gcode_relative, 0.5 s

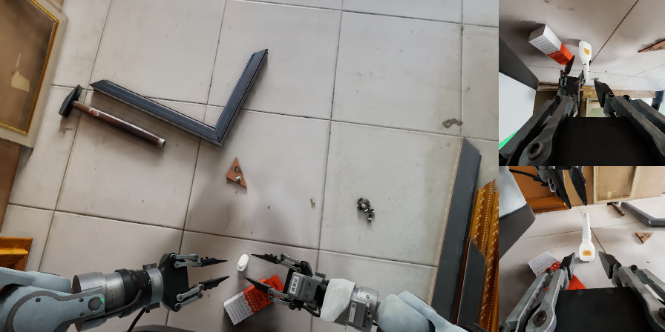R 181 -3 37, 13 91 -38, 99 -14 0, 47. L 174 52 115, 24 -73 -64, 95 31 1, 27. Camera 248 0 737, 20 6 -98, 17 -99 -2

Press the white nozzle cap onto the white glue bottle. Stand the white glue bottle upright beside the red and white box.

T1 G91 G1 X-2.6 Y-18.6 Z10.9 A-0.1 B0.0 C-0.2 S47.2
T2 G91 G1 X-2.1 Y7.2 Z14.3 A0.0 B0.0 C0.0 S27.3
